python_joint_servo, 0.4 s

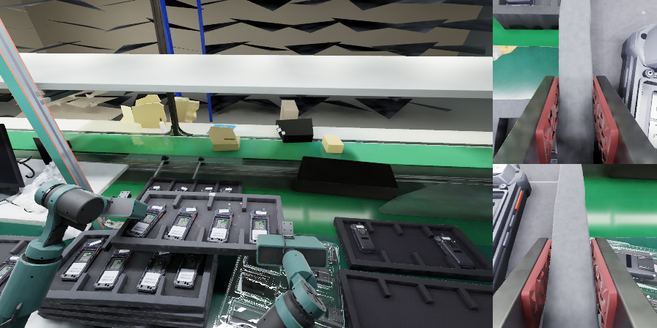R joints 141 -116 41 84 -39 -86 -131, 665 -104 216, 83 -4 -56, -5 -100 -1, 19. L joints -140 -92 112 -110 3 103 -18, 738 361 219, 57 -2 -82, -5 -100 0, 17. Base. Camera 299 0 709, 83 0 -56, 0 -100 0
right.servo_j([2.455, -2.032, 0.712, 1.459, -0.689, -1.501, -2.290])
right.gripper.move(0.019)
left.servo_j([-2.440, -1.603, 1.954, -1.922, 0.060, 1.800, -0.321])
left.gripper.move(0.017)
base.move(0.000, 0.000, 0.000)

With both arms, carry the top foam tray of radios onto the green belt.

right.gripper.move(0.000)
left.gripper.move(0.000)
base.move(0.006, -0.018, -0.019)
